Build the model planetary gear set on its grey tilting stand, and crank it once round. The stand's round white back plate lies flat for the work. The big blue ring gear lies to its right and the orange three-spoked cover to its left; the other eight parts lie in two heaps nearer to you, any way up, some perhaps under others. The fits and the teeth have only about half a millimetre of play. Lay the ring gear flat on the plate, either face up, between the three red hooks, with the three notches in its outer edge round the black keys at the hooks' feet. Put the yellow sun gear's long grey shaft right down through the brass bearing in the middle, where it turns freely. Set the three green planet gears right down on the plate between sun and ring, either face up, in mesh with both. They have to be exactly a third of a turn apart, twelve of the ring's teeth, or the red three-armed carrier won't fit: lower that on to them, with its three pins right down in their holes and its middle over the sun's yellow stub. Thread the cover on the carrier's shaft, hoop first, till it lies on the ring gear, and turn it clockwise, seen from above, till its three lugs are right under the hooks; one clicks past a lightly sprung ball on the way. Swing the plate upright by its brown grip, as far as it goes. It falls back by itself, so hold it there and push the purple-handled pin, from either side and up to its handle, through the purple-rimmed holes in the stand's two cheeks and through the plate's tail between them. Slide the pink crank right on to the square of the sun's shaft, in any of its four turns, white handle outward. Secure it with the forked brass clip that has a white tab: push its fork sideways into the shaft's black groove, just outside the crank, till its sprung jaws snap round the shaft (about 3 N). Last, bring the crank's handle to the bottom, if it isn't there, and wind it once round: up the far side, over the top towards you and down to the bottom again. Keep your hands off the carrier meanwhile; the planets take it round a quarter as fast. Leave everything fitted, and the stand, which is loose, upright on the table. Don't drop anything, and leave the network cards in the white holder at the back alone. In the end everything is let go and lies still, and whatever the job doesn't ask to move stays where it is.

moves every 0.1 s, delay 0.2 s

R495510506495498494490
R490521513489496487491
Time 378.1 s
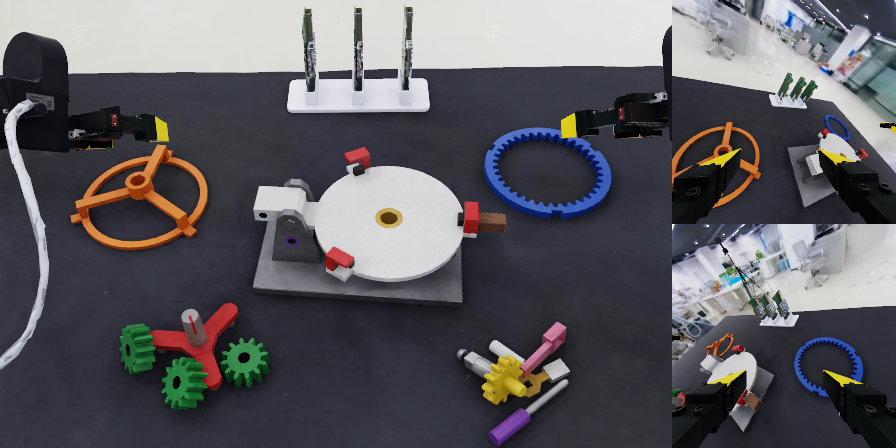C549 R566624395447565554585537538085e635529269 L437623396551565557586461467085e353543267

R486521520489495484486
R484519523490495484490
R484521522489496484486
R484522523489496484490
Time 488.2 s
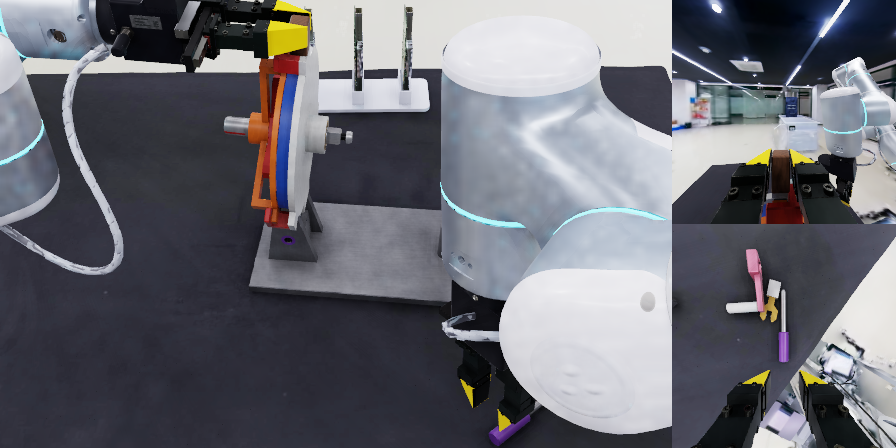C549 R531654324506598481558481421031e598514267 L487586390599504488488501401018e353591294

L494499502499500497490
L496499501
L496499501500500498490
L495499501500500497490
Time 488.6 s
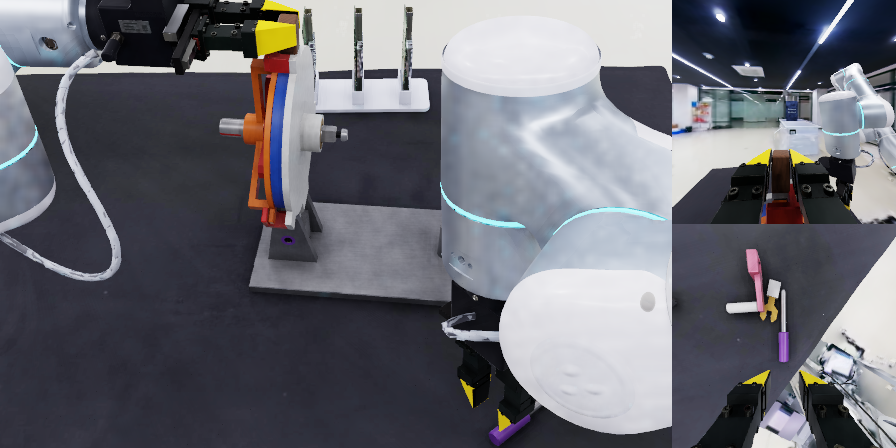C549 R531654324506598481558481421031e598514267 L485586391599500489489500401018e352593293

L496499501
L498500501
hold
hold
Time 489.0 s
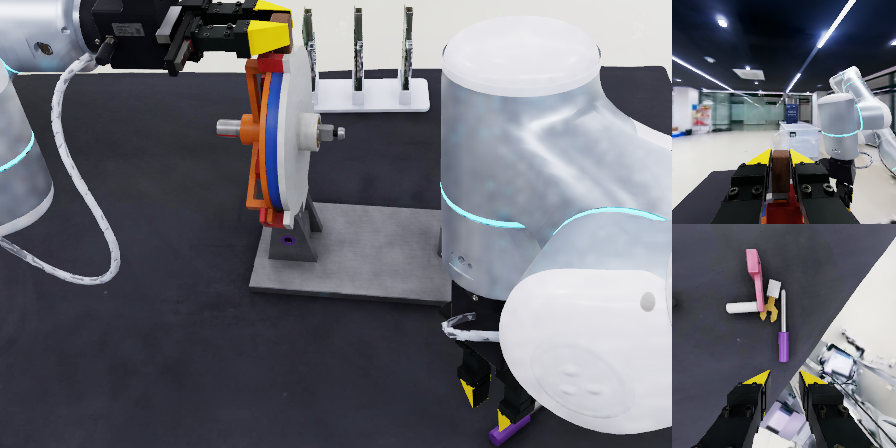C549 R531654324506598481558481421031e598514267 L483586391599498489489500401018e351595293

hold
R507511504500500502500
R515522507499499503500
R518530502
R515531497
R509525495
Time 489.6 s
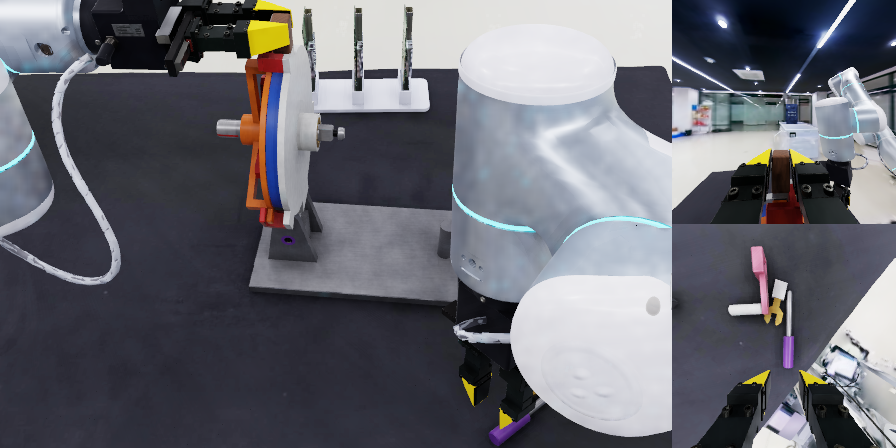C549 R532658326503598482560484422031e599515269 L483586391599497489489501401018e351595293

R506520494
R504512497499500499469
R504506498499500499469
R502502501500501500483
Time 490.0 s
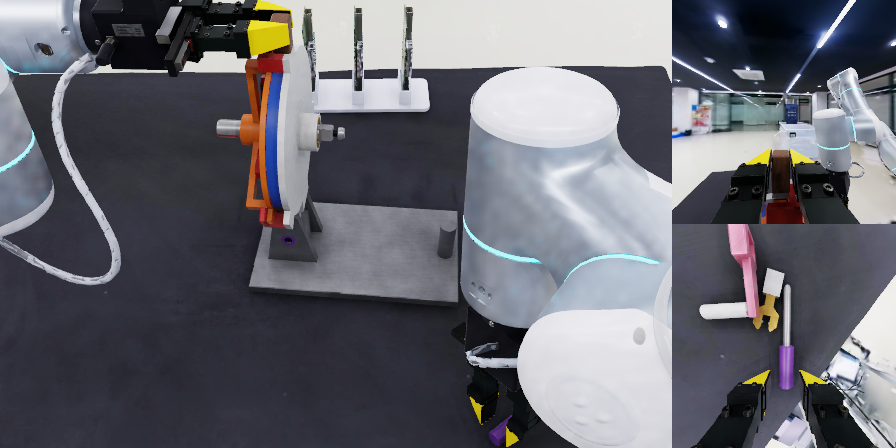C549 R534666325503598481560482422024e597517273 L483586391599497489489501401018e351595293

R502502501500501500486
R503502501500500500486
R502502500500500500486
R502494500
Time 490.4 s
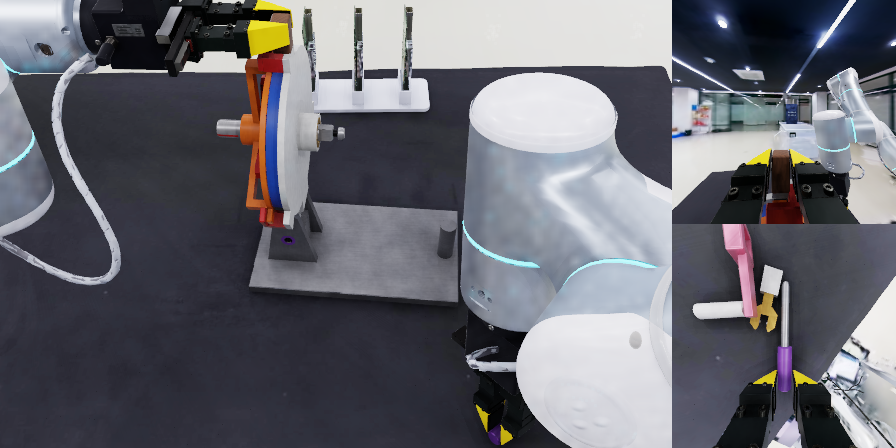C549 R535666325503598480559482422015e596517273 L483586391599497489489501401018e351595293

R501487499
R499478501
R497471503
R495478505
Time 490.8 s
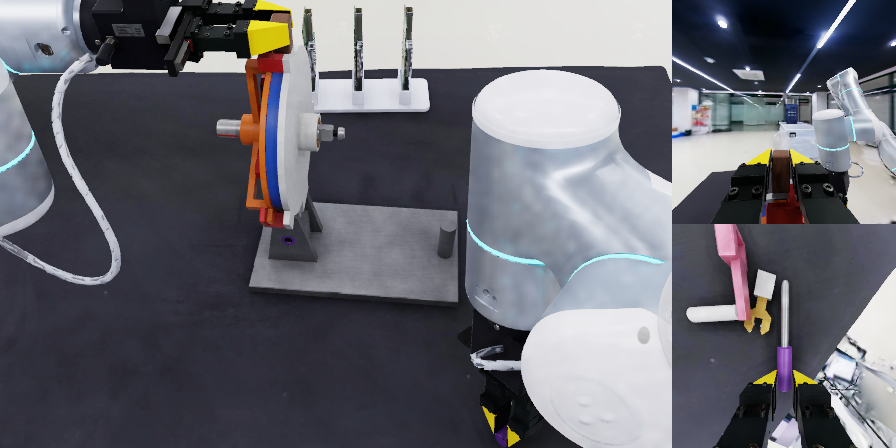C549 R536665324505598479559480422015e598517272 L483586391599497489489501401018e351595293

R494487506
R496495502
R497497501
R497497501
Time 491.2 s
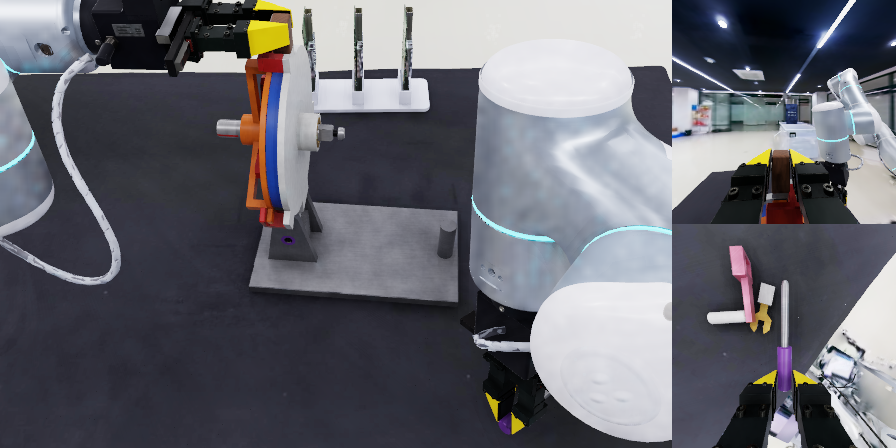C549 R536659325504598480559481422015e601515269 L483586391599497489489501401018e351595293

R497497501
R498497501
R499498501
hold
hold
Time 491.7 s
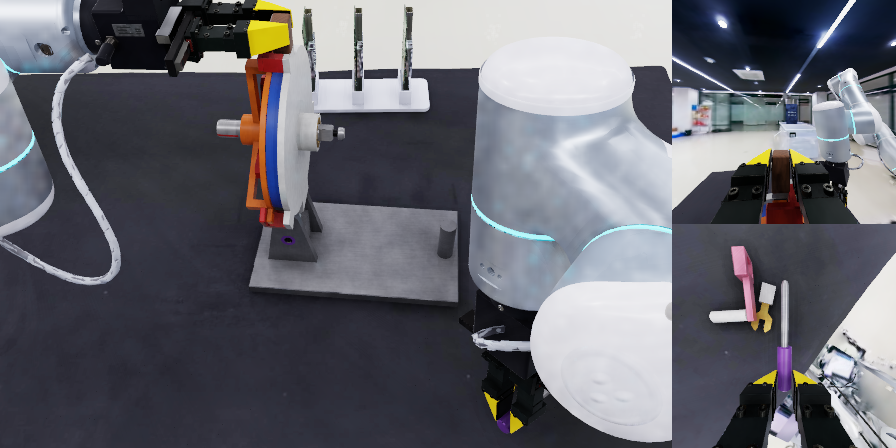C549 R536658325504598480559482422015e601515268 L483586391599497489489501401018e351595293

hold
R490496505503496506490
R480491509506493512490
R478490508507492513490
R480492507507491513490
R480494507507491514490
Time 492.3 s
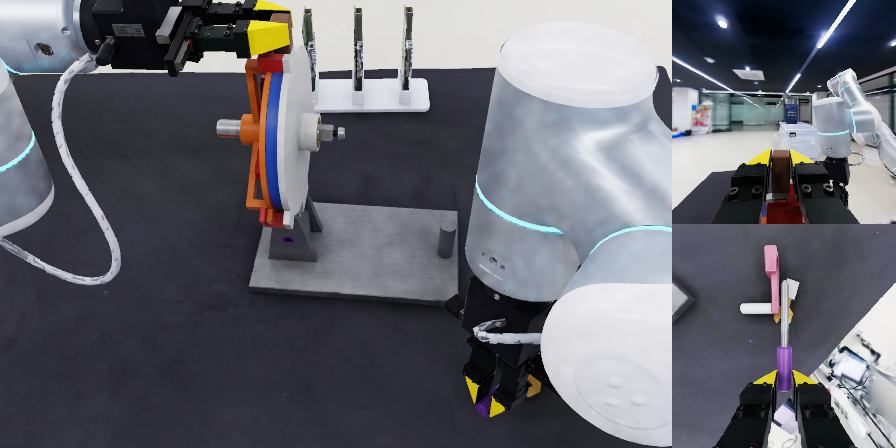C549 R529655328494599487566494425015e604516268 L483586391599497489489501401018e351595293

R479496507507492514490
R479500507507492513490
R478503507506491513490
R476507507506491513490
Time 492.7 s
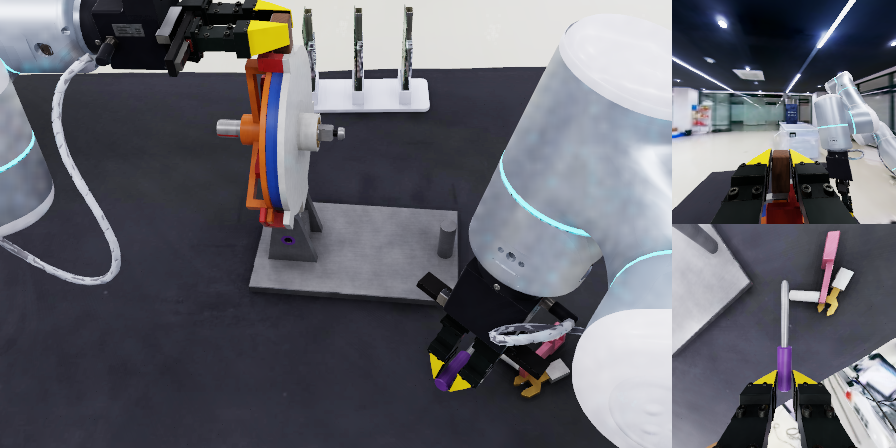C549 R519651334474597497574518435015e609518270 L483586391599497489489501401018e351595293

R475509508506492513490
R474512507505492512490
R473513508505492512490
R471512510506491513490
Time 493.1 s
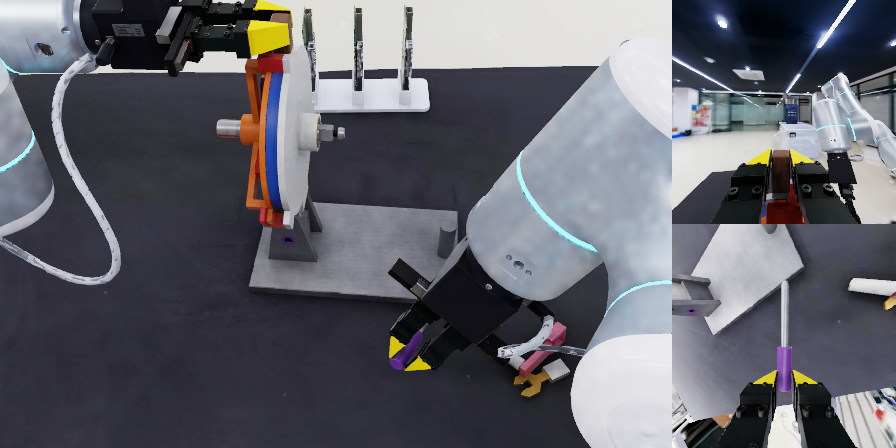C549 R508650339455589504576541449015e611523277 L483586391599497489489501401018e351595293

R472513510506491514490
R472513509505492514490
R472514509504492513490
R470513510505492514490
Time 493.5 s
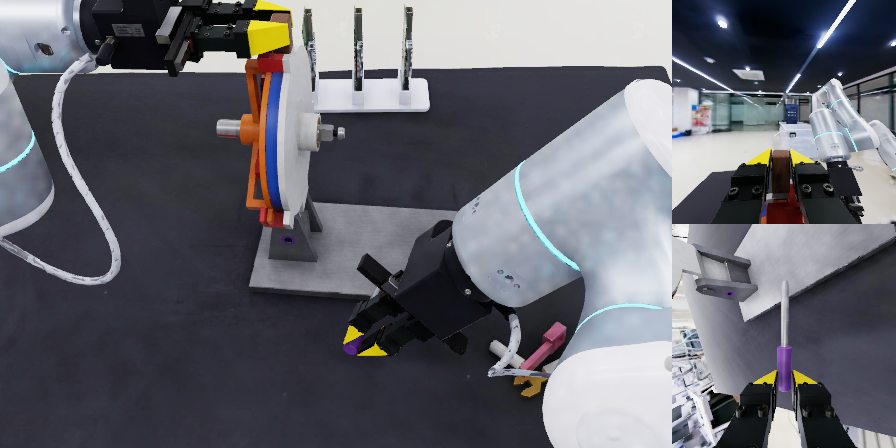C549 R496651344438578507572561466015e612533289 L483586391599497489489501401018e351595293

R471511511505492514490
R483512505501496508490
R485510505500497508490
R482506505503495509490
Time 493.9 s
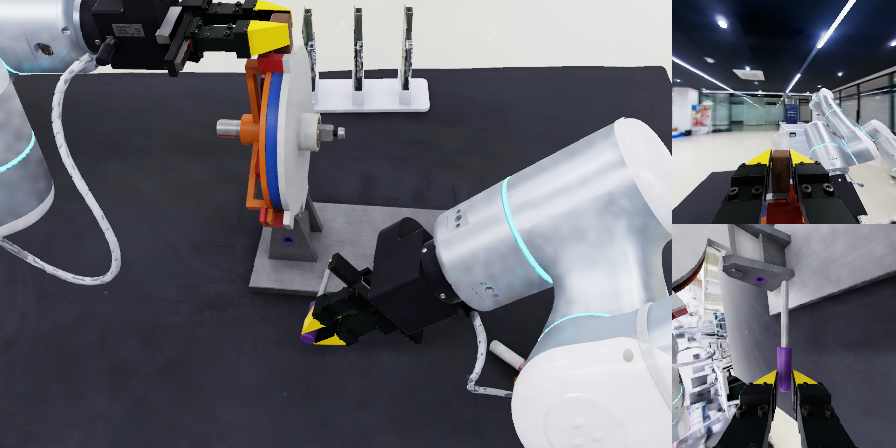C549 R485653349424565506563575481015e616550301 L483586391599497489489501401018e351595293

R483506507502496509490
R488508504501497506490
R491506504500498504490e504523508
R493505505500498503490
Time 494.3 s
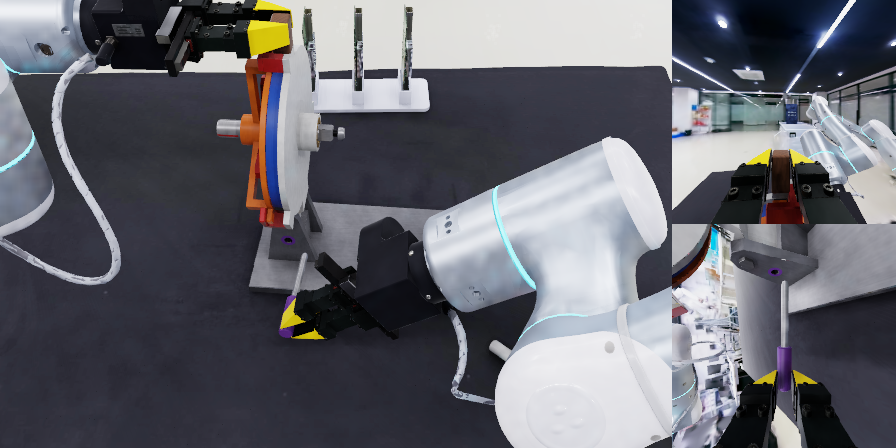C549 R478654351418557504556582489015e619563307 L483586391599497489489501401018e351595293

R494502506501499503490
R495502506501499503490
R495504503500499503490
R496503504500499503490
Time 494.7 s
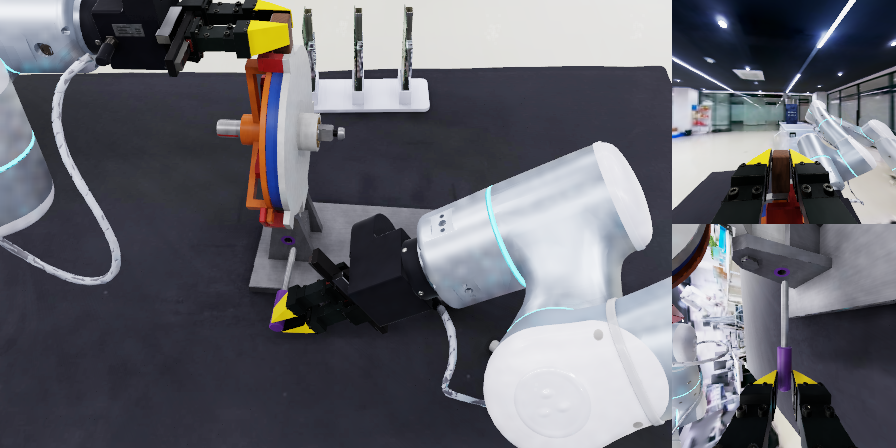C549 R476654354415553503553584492015e621569309 L483586391599497489489501401018e351595293

R496504504
R497503503500499502490
R498503500
R499503499
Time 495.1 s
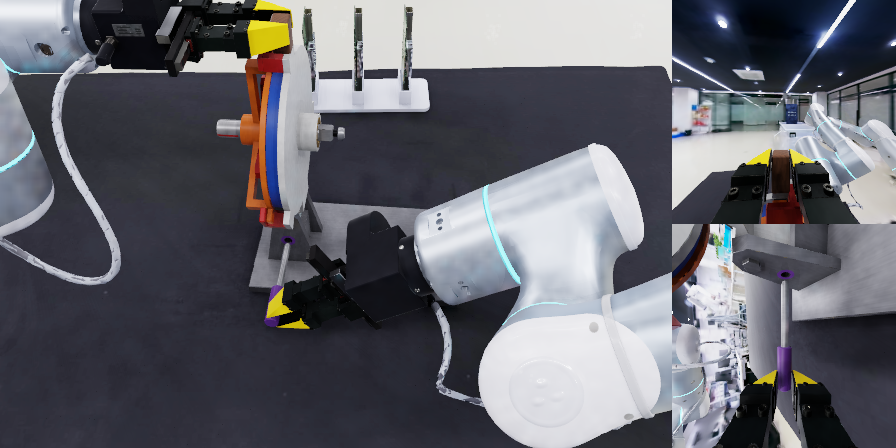C549 R474654356414550502550586494015e622575310 L483586391599497489489501401018e351595293

R500503499
hold
R500502499e498497500
Re497497500
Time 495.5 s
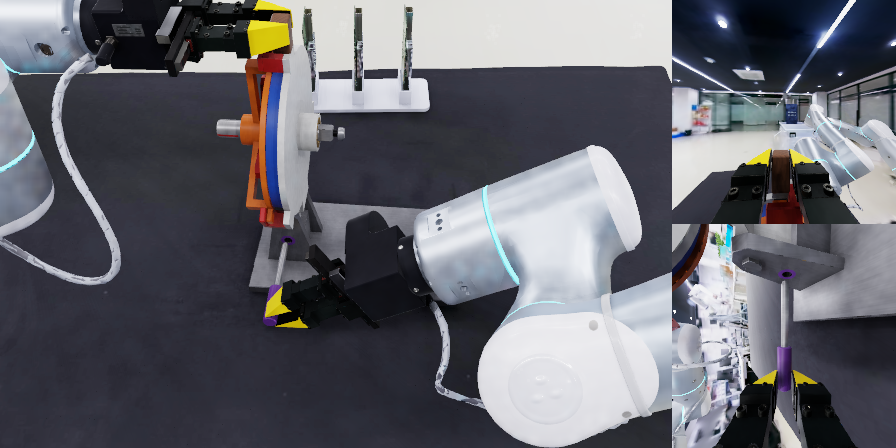C549 R474655356413549502549587494015e623577310 L483586391599497489489501401018e351595293

R498498499
hold
hold
hold
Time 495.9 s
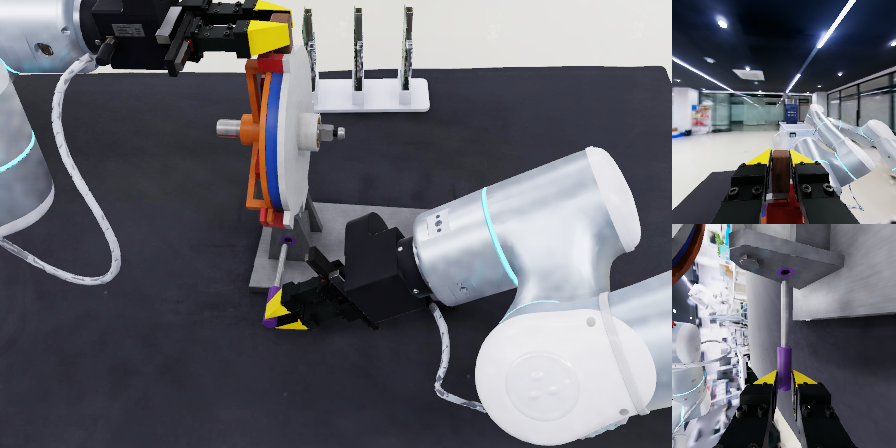C549 R474655355413549502549587494015e622576310 L483586391599497489489501401018e351595293

hold
hold
R501500503
R502500506500500499490
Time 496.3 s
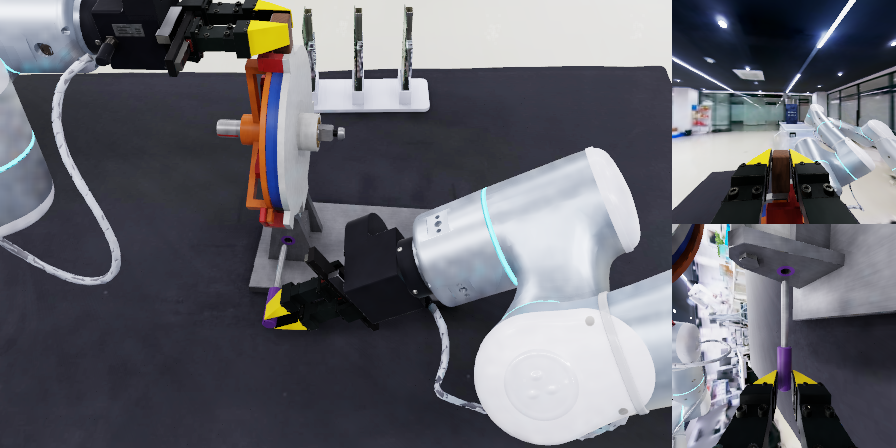C549 R474655355413549502549587494015e622576310 L483586391599497489489501401018e351595293

R502500507
R502499506
R501499505
R501500505
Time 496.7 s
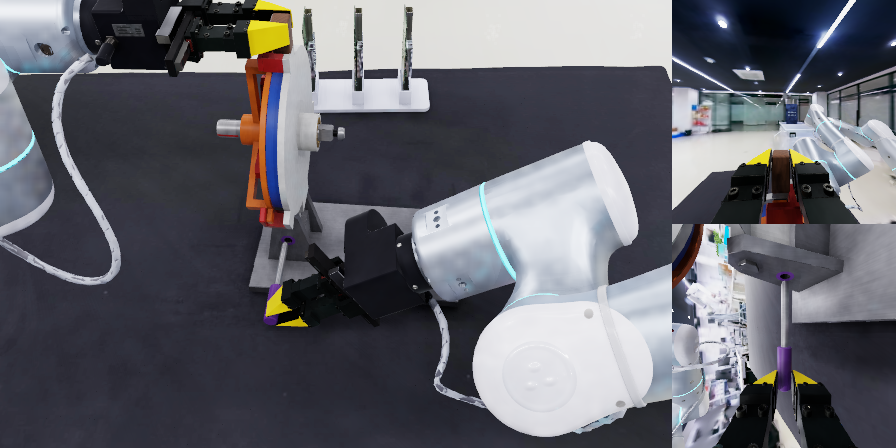C549 R474655357414550502550586494015e622576310 L483586391599497489489501401018e351595293

R501500505
R502500505
R502500506
R502500506
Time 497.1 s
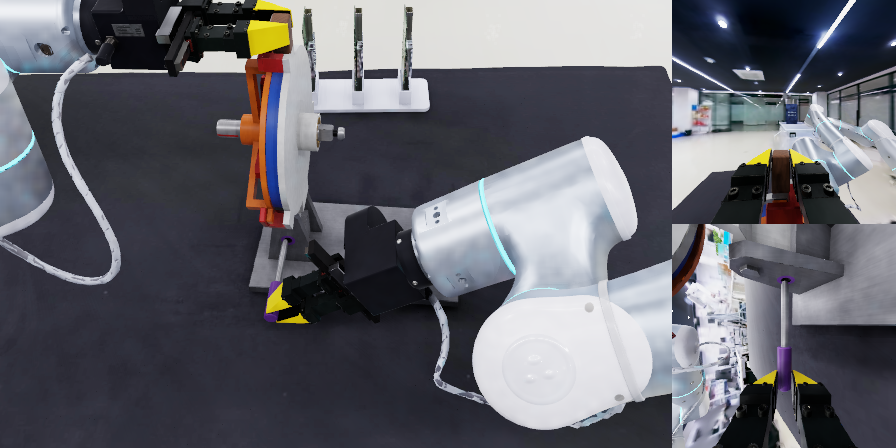C549 R474655357414550501550586494015e622576310 L483586391599497489489501401018e351595293

R502500506
R502500505
R502500505
R502500505
R502500504
R502500505
R502500505
R502500504e498497500
R502500504e498497500
R501498505
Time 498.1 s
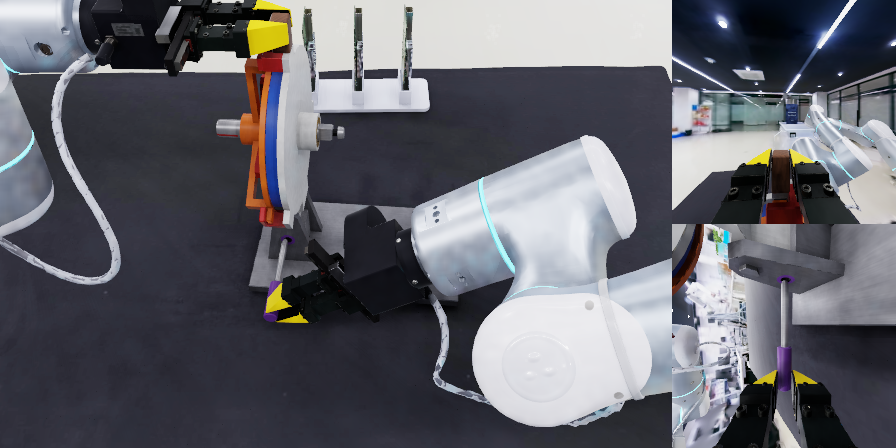C549 R474655358414550501550586494015e623577310 L483586391599497489489500401018e351595293

R501498505
R501498504
R502498504
R502498502501502499490
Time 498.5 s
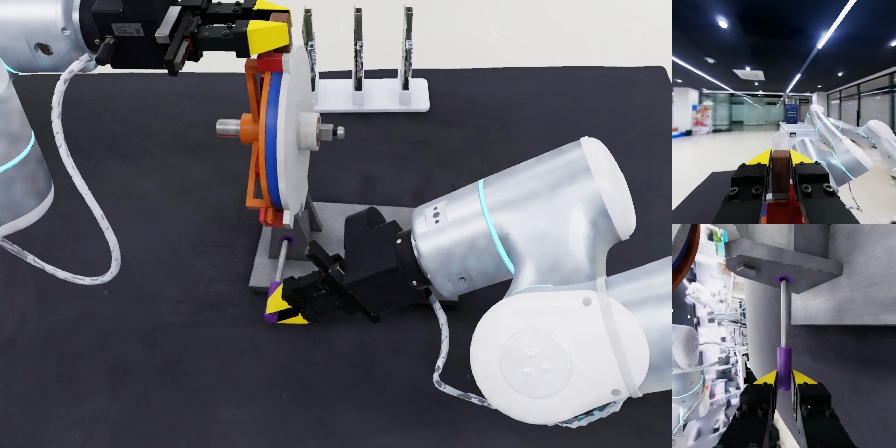C549 R474656358414550501550586494015e622576310 L483586391599497489489500401018e351595293

R502498500
R502498500
R502498501
hold
R501500499
